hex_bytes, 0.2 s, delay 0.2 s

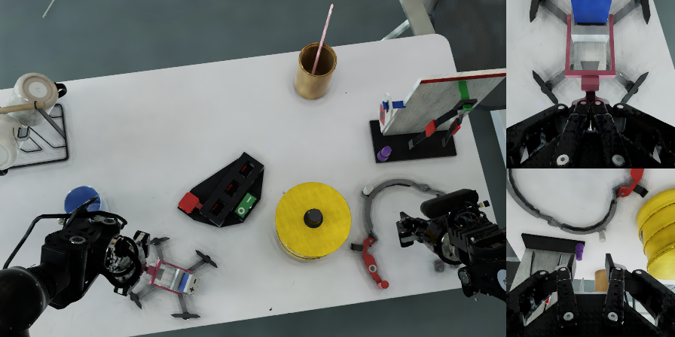R 311 1049 202, -15 87 47, -95 -1 -30, 43. L -226 1149 110, 9 100 -4, -32 -1 -95, 0. Camera 1219, 0 96 27, 100 0 0

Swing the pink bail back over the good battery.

8976BD87284281785C80D8B380075C8017FC808FFF
